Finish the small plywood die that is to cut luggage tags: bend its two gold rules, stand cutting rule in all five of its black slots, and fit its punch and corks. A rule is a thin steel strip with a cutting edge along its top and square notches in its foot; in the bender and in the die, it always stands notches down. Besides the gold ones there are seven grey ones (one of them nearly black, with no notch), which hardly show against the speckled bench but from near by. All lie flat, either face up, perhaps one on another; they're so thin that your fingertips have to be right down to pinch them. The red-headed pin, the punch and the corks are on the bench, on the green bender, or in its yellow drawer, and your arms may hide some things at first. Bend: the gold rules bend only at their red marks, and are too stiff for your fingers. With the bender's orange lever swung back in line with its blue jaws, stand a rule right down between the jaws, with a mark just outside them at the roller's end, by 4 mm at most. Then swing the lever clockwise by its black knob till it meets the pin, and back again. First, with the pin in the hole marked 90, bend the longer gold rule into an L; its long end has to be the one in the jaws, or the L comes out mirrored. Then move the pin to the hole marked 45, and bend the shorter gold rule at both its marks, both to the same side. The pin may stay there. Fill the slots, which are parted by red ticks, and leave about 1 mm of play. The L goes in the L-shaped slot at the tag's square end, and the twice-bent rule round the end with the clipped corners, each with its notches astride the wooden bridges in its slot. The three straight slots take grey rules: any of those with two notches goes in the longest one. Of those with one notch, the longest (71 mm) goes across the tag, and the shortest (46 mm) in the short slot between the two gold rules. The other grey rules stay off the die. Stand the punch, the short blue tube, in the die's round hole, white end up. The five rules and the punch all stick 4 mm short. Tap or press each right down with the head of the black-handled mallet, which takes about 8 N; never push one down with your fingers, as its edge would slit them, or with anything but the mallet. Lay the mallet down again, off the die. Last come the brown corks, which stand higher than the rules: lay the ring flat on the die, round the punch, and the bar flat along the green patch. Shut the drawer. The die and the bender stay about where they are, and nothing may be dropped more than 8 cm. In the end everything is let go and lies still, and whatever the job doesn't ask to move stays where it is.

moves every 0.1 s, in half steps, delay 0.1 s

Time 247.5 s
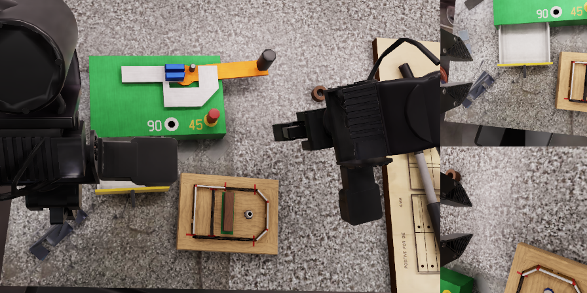C572 R566703314494597524403499477038e607620240 L480686282500600501504501400030e415593301

R535502548500488500500
R548498558500488500500e492452542
R531494539501494497500e496460528
R535496538502494495500
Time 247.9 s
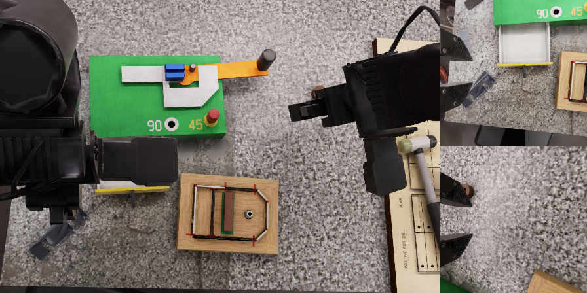C572 R572703323491597523405499470038e605614247 L480686282500600501504501400030e415593301

R531502539500490500500
R532498541501492497500
R527496534501494497500
R520500527
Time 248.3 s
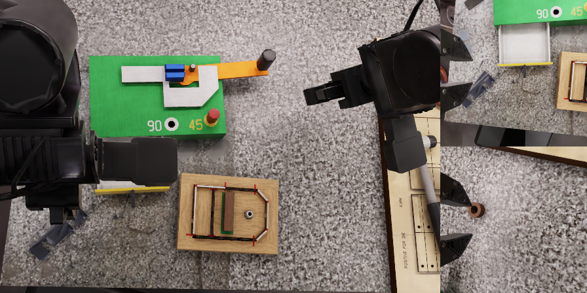C572 R578703330490597523407499464038e603609251 L480686282500600501504501400030e415593301

R518500517501498497500
R508508508
R503514503
R503516501
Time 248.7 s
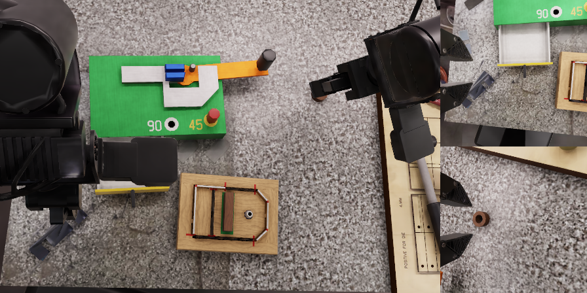C572 R581703333491597523407500463038e601608253 L480686282500600501504501400030e415593301

R503518501
R503518501498498501500
R502518499
R504512500
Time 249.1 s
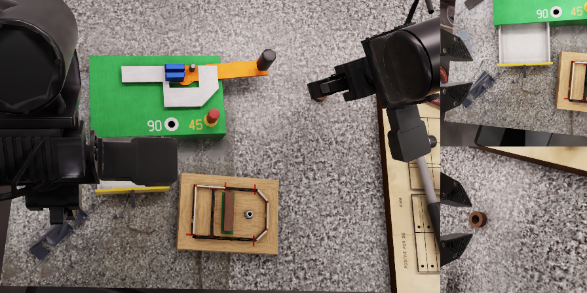C572 R581707334490597523407499462038e600608254 L480686282500600501504501400030e415593301

R500506500
R500504500
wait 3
R501510497
R499516498
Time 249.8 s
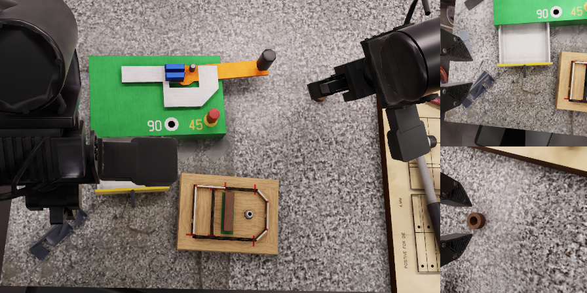C572 R581708334490597523407500462038e600609254 L480686282500600501504501400030e415593301

R498518496
R499516498
R501516497
R501516497
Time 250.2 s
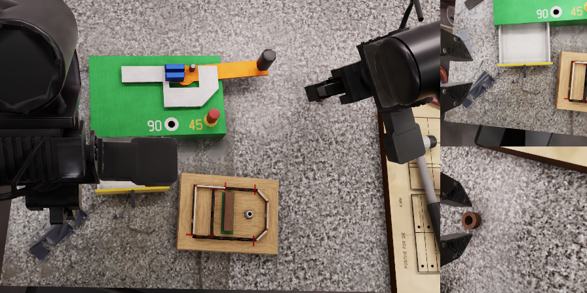C572 R581711334490597523407500462038e599610254 L480686282500600501504501400030e415593301

R499512498
R499506498500500500474
R500502500502500499474
R500500500502500499481
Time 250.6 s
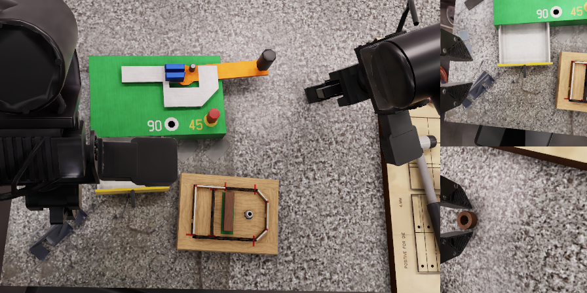C572 R581712334490597523408500462029e598611254 L480686282500600501504501400030e415593301

R501500497500500500488
R501500497500500500488
R502500499500500500488
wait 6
R504482498
R502462499
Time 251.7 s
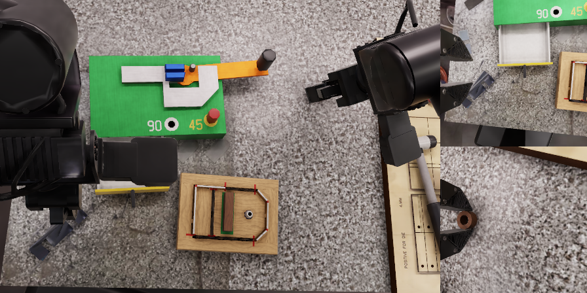C572 R581712333491597523408500462026e599611254 L480686282500600501504501400030e415593301

R483462481501490502490
R467472457501480502490
R469486452500480500490
R468490448500478500490
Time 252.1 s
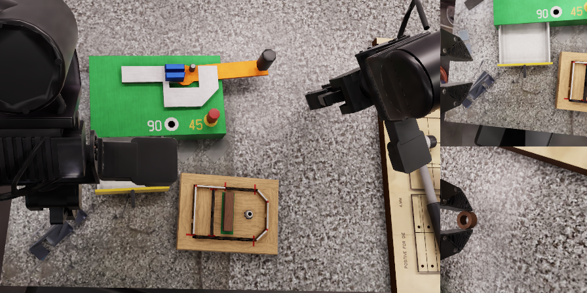C572 R578706328488597522411500454026e604608250 L480686282500600501504501400030e415593301

R461492442500476500490
R461492436500474500490
R459492437500474500490
R460492434500474500490
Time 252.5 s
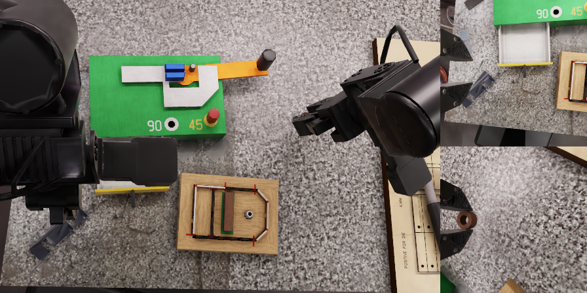C572 R570704317485597520420500440026e610607244 L480686282500600501504501400030e415593301

R459490437500474500490
R461490436500474500490
R460488439500474500490
R461490436500474500490
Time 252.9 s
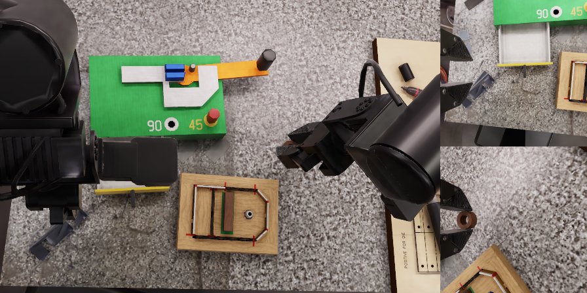C572 R562703304481597517432500427026e614606240 L480686282500600501504501400030e415593301

R460488439500474500490
R459490437500474500490
R460488439500474500490
R478494462500484500490
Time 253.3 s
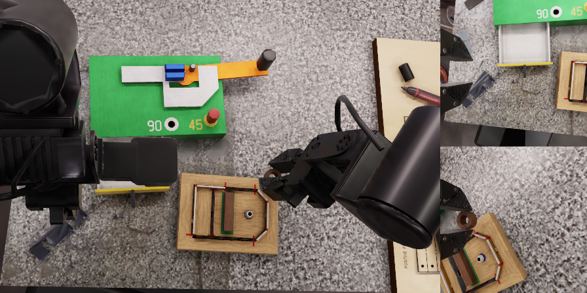C572 R554701291479597513446500416026e616605237 L480686282500600501504501400030e415593301

R480494467500486500490
R477494464500484500490
R473494461500484500490
R481496469500488500490
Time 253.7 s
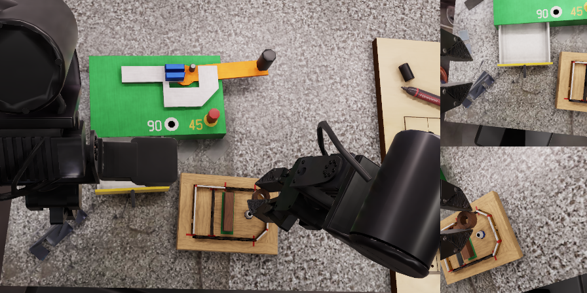C572 R549700284477597511456499410026e617604236 L480686282500600501504501400030e415593301

R486496476500490500490
R492498486500494500490
R495506493
R499512498e500494504
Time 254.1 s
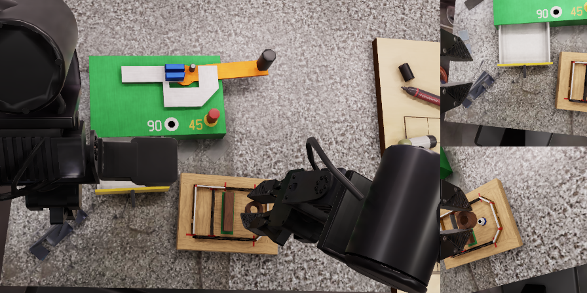C572 R547700280477597509461499408026e617604236 L480686282500600501504501400030e415593301

R498516496e500494504
R500514500
R498514501
R496512502
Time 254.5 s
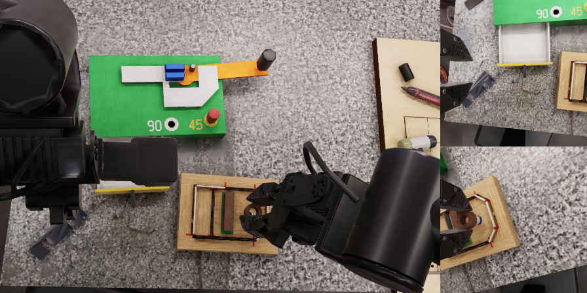C572 R547702279477597509461499408026e617603237 L480686282500600501504501400030e415593301

R495508498
R496502500
hold
hold
